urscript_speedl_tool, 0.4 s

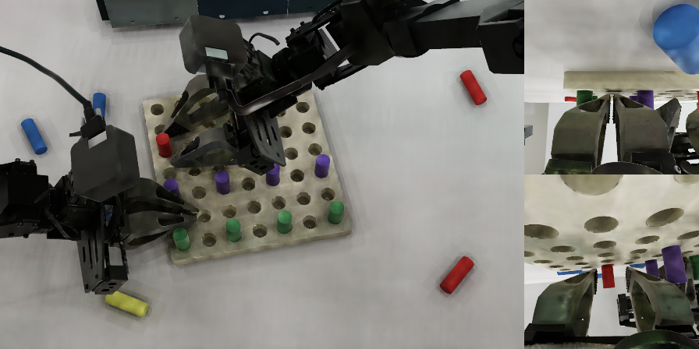R -85 671 343, -78 59 -21, 18 -10 -98, 31. L -77 675 266, 81 56 16, -19 0 98, 2. Camera 702, 0 91 42, 100 0 0

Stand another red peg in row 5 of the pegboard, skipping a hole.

speedl(in_tool([-0.014, 0.065, -0.124, -0.02, 0.54, -0.28]), a=5) # right
rq_move(138) # right
speedl(in_tool([0.001, 0.001, -0.001, 0.00, 0.00, 0.00]), a=5) # left
rq_move(247) # left
